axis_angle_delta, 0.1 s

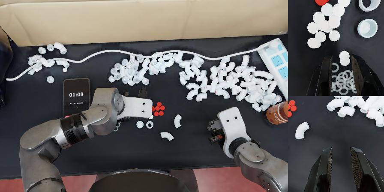R 194 -191 70, 59 22 -78, 34 -94 -1, 23. L 236 42 15, -2 -21 -98, -100 9 0, 22. Camera 107 -3 766, 24 0 -97, -3 -100 -1

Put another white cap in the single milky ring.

right position: 0.0 0.0 0.0; rotation: -0.55 -0.09 -0.83 0.1; gripper: 2.2
left position: -0.1 0.0 -0.1; rotation: -0.59 0.54 0.60 0.7; gripper: 0.5
